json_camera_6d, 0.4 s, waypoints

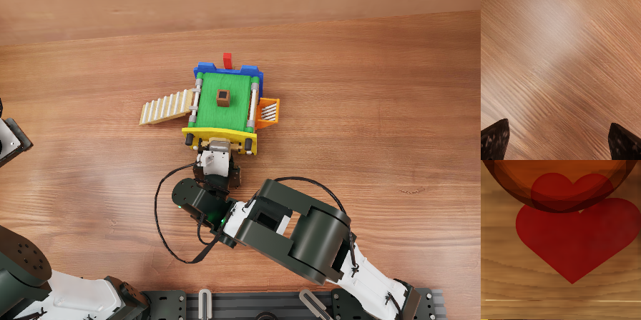R -41 -36 817, 12 -85 51, 99 9 -9, 22. L -454 -9 693, -13 13 98, 76 -62 18, 72. Camera 786, -4 -33 -94
{"right": {"position": [-0.041, -0.036, 0.817], "rotation": [-0.029, -0.513, -0.858, 0.992, 0.090, -0.087], "gripper": 0.022}, "left": {"position": [-0.454, -0.009, 0.693], "rotation": [-0.635, -0.772, 0.021, 0.762, -0.621, 0.184], "gripper": 0.072}}

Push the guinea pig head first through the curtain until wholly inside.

{"right": {"position": [-0.050, -0.005, 0.793], "rotation": [-0.015, -0.523, -0.852, 0.993, 0.090, -0.072], "gripper": 0.022}, "left": {"position": [-0.454, -0.010, 0.693], "rotation": [-0.636, -0.772, 0.021, 0.761, -0.622, 0.182], "gripper": 0.072}}
